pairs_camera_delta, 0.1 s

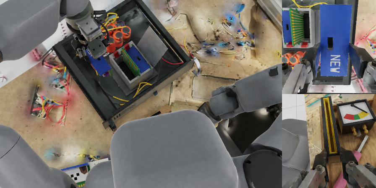R 83 193 1257, -60 56 57, -53 -81 24, 20. L -142 -113 1087, 10 42 90, -81 56 -17, 41. Camera 1293, 0 -28 -96

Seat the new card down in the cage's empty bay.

R: position x=+1 y=-2 z=+2 rotation rx=+0.3 ry=+0.1 rz=+0.1 grip=-20 | L: position x=+0 y=+0 z=+0 grip=-41
